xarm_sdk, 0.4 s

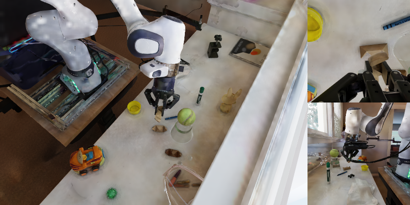R 448 -2 90, 13 -38 -91, 93 36 -1, 22. Camera 665 -355 745, -33 47 -82, 82 57 0
arm.set_servo_cartesian([448.2, -1.9, 90.2, -179.2, 23.8, 111.4])
arm.set_gripper_position(213)

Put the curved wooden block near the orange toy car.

arm.set_servo_cartesian([447.1, -3.7, 92.3, -179.7, 24.1, 111.5])
arm.set_gripper_position(0)
